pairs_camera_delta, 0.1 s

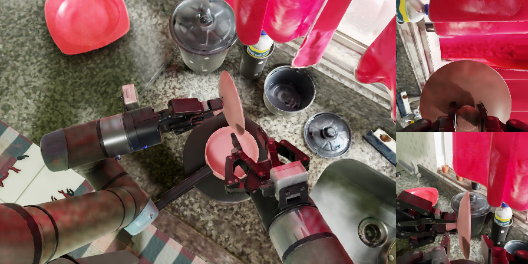R 86 13 597, -25 -65 71, 96 -28 8, 41. L 33 -47 671, 96 -28 9, 0 -29 -96, 26. Camera 1108, 0 -29 -96

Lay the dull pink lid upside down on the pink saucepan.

R: position x=+1 y=-1 z=-1 rotation rx=+0.1 ry=+0.1 rz=-0.1 grip=-1 | L: position x=+0 y=+0 z=+0 rotation rx=+0.0 ry=+0.1 rz=+0.0 grip=-26
